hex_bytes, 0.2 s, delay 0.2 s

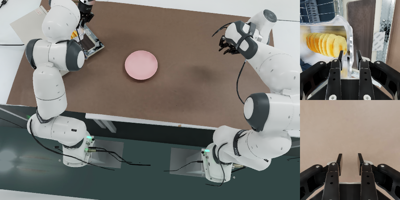R 429 1026 650, -23 97 13, 84 26 -47, 30. L -400 1035 817, -43 85 -31, 68 53 50, 29. Camera 1166, 1 95 32, 100 -1 0

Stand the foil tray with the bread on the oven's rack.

800800800800800800A877FC803855800800800ABC
